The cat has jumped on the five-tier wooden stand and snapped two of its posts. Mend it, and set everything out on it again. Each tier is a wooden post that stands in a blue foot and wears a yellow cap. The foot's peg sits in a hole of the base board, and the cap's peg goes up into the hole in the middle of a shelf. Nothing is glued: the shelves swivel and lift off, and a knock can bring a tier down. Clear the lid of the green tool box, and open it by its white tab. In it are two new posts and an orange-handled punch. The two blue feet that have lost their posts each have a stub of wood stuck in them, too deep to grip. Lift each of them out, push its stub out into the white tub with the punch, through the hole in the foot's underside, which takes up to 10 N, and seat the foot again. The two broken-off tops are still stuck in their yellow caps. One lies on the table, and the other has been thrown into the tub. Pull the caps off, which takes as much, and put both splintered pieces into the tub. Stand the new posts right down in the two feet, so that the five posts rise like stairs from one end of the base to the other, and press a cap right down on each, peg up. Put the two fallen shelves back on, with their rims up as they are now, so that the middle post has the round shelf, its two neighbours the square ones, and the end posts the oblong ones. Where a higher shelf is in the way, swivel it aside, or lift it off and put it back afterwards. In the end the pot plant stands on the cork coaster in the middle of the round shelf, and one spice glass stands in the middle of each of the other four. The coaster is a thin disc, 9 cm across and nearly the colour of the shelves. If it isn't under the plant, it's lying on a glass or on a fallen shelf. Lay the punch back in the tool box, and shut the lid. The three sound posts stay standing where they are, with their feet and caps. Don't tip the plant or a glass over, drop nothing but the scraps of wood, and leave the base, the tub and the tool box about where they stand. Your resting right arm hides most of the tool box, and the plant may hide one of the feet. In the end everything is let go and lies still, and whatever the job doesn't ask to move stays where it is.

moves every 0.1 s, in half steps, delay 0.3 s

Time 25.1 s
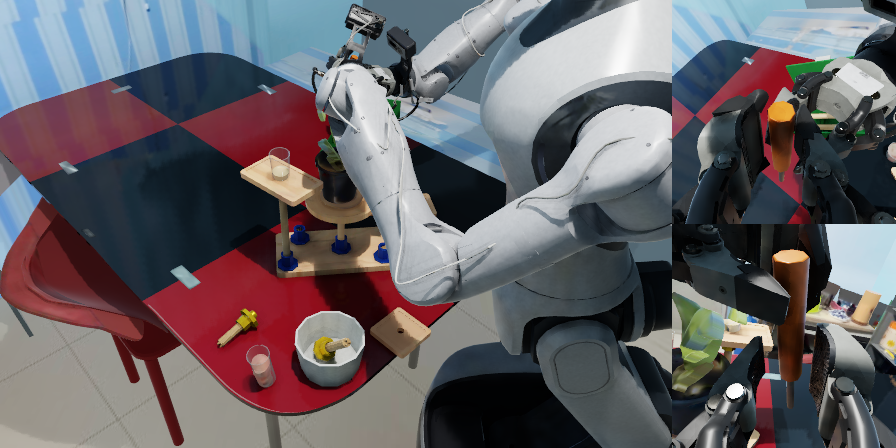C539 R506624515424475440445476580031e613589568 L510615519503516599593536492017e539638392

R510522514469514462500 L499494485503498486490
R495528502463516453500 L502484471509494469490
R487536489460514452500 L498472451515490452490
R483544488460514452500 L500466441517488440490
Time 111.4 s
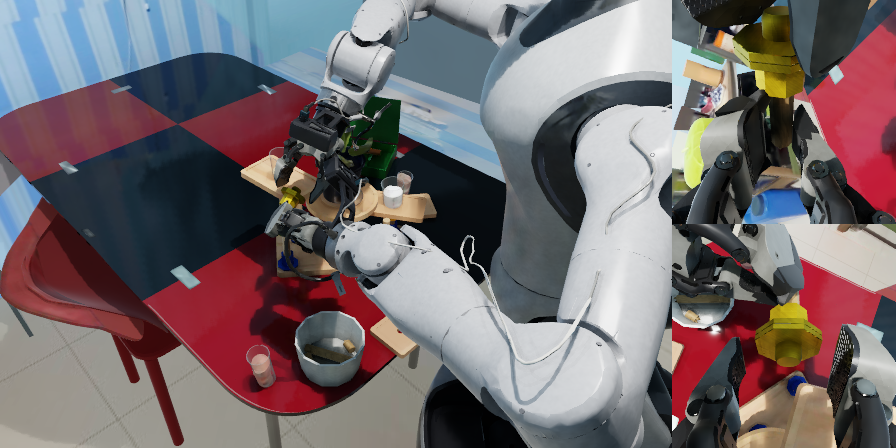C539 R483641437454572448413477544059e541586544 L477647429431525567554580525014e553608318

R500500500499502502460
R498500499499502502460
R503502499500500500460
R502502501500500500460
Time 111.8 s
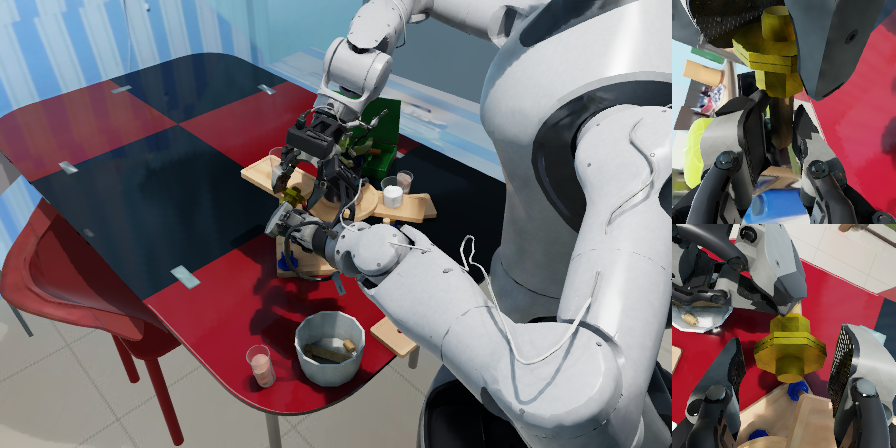C539 R482643435454572448413477544053e540586542 L477647429431525567554580525014e553608318

R506498506500500500460
R509492512500500500460
R512488515
R511488517 L496502494
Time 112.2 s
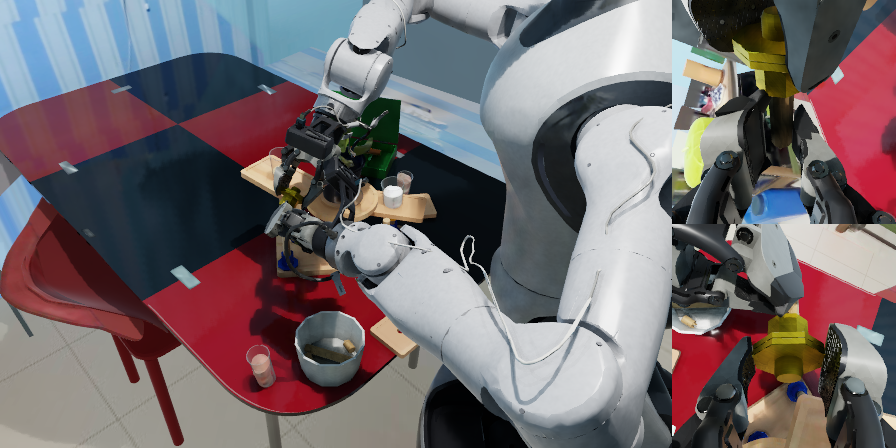C539 R482643435453572448414476545045e540586542 L477647429431525567554580525014e553608318

R512486519 L493504491
R513482524 L489508488
R516478527e524506528 L485510482496494501490
R520478526e526508528 L491506488
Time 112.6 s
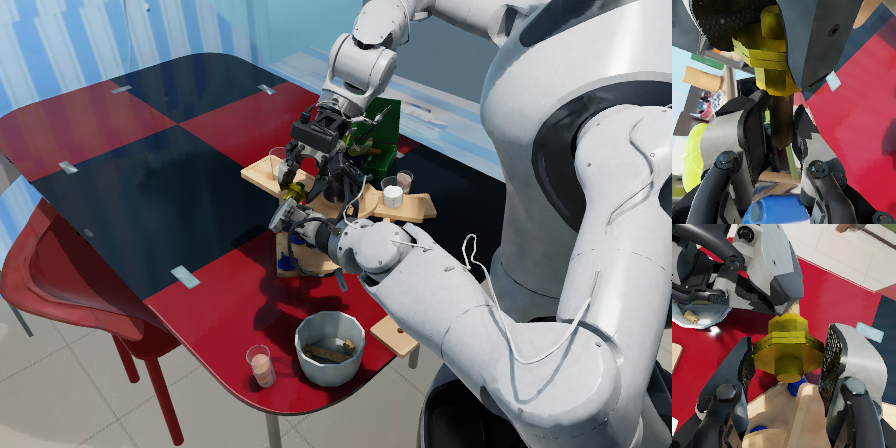C539 R484641438454571448414476544045e543586546 L479645432433524570554580525014e553608318

R512486515
R502492507 L502498505
R500496500 L503498503
L503500503
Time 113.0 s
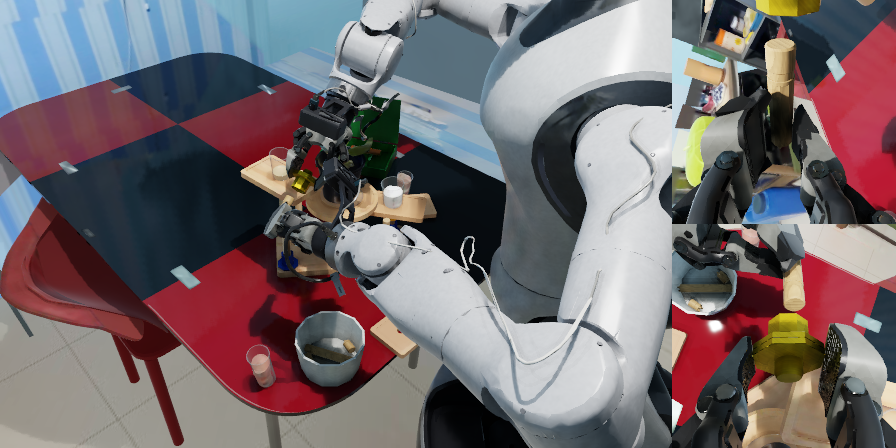C539 R487638442454572448414477544045e546586549 L476647428430525567553581525013e554607318

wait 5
R513500505504492506490 L513524488488502492490
R526500509508486513490 L523546476474502484490
R543508515514478520490 L533572454459502477490
R554514517519472524490 L542586447450504472490
R556522515523468525490 L546596440447504469490
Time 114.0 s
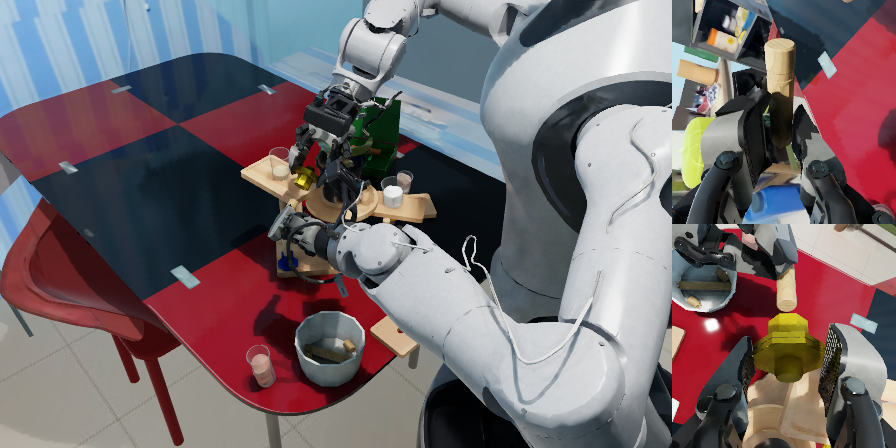C539 R489637443453571448413473541045e548586551 L479651428432532566557580520013e554607317

R555530513526466524490 L548592443447504469490
R549540511529466521490 L548594441447506471490
R545544511530464517490e505512504 L548596443447506471490e472524524
R540550512531464513490e498514499 L536596453449506471490e461536537
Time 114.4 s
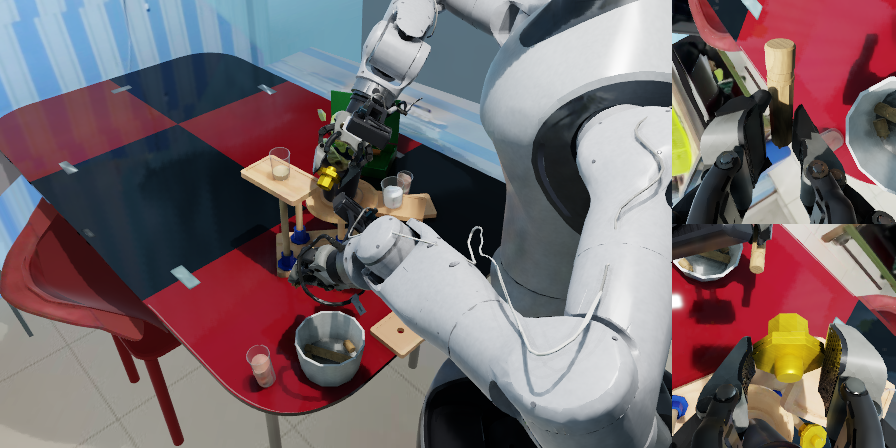C539 R498640446451570448414453518045e552585554 L488670417445567550573568491013e554604317

R537552509530464511490 L527590471454506473490
R537556511533464507490 L509572486474504484490
R537556511534464506490 L501560496490502492490
R533552514535464504490 L499534496
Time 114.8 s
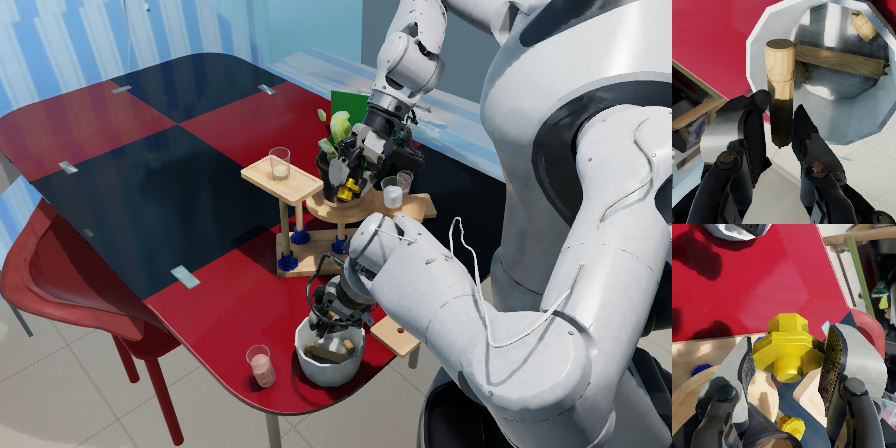C539 R507649448455575452420442484045e553586555 L497689406463590522584542466013e548608322

R533552516535464502490 L501512498
R531550519537464502490e474502476 L499500497499498502523
R534550525537464502490e473504474 L497500497499498502523
R538548526536466500490 L499500497500500500519
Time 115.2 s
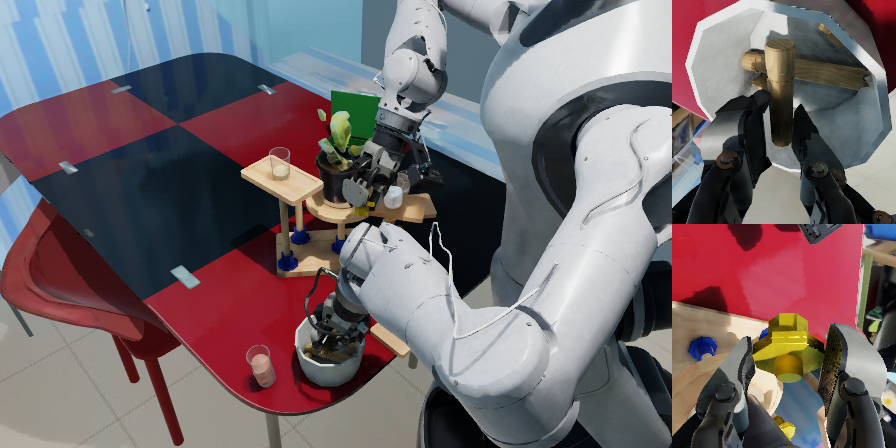C539 R514659451464584460431447451045e549585552 L498699405469594515586535461013e544613327

R537546532538466501490
R535542540537464502490 L504472495
R537538545537464502490 L509444493498502499500
R536534555535466502490e483462469 L545444518491518488521
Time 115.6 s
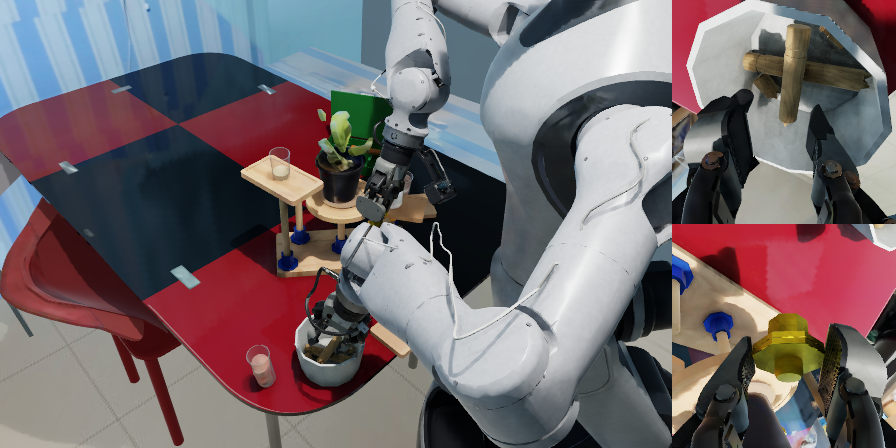C539 R522670458471593478450466421045e543584546 L498699406468594515585535462035e544612327

R530528559535468504490e487454470 L580462539482530479521
R519520560530472504490 L600498565485534478540
R514514551523476502490 L603526574488534481540
R510512533513488500490e500468487 L603550568488532479540
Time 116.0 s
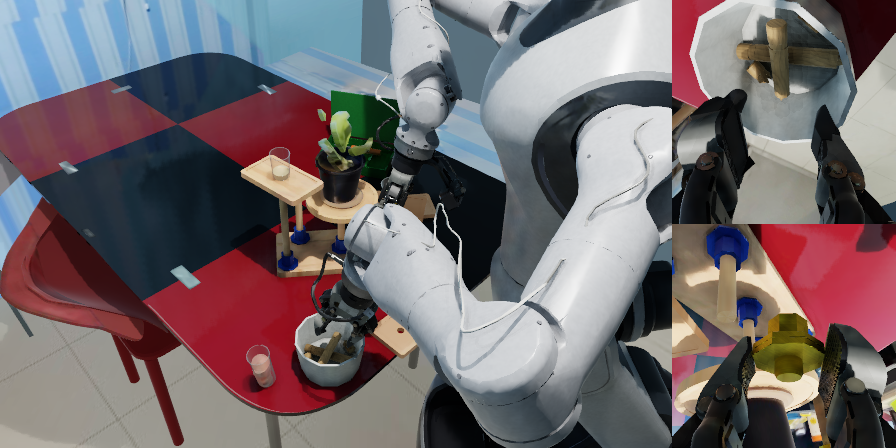C539 R528676466472596493469484406045e540580542 L505691406476596511585527454047e542610327

R505512517506496500490e494462475 L595560561488530479523
R499510508 L571554544489522483511
R501510504 L555542532492516487500e467502563
R499508502e496480482 L526522516496508494500e475488536
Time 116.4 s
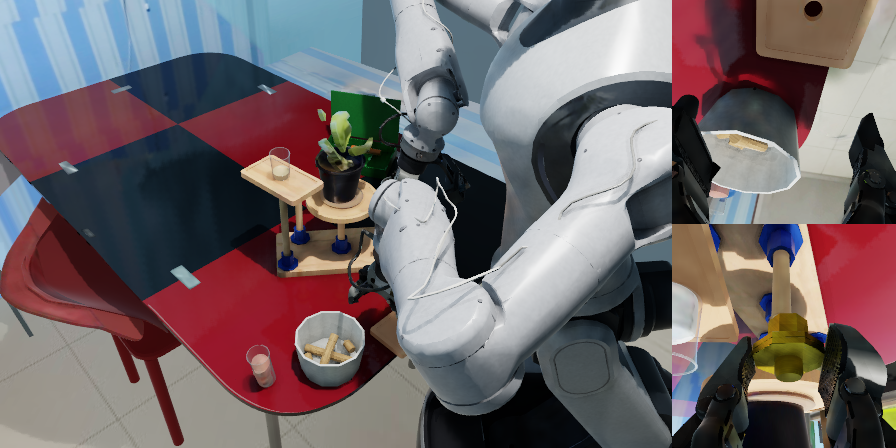C539 R530679475471596501481496402045e540575539 L525697419492600505574510434099e534615339

R499504502e497480484 L502506501
R494500504 L496500499
R497502503
R499502504
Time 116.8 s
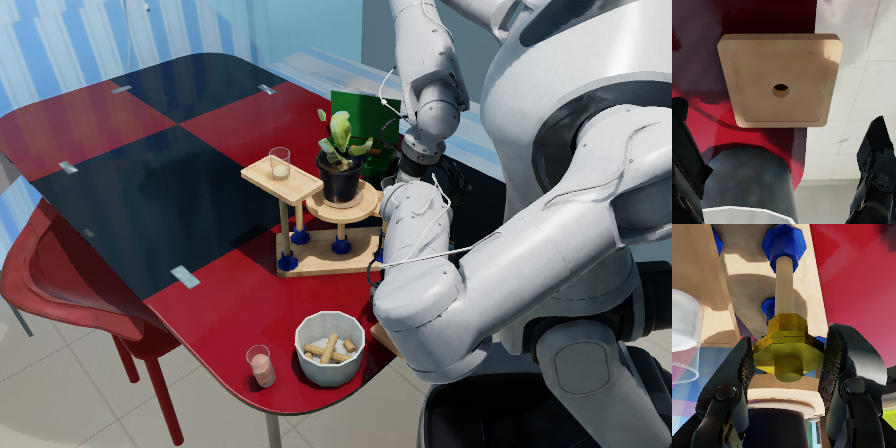C539 R531680475471596502483497402045e539572536 L534704425500600501568501427105e529617349

hold
hold
hold
hold
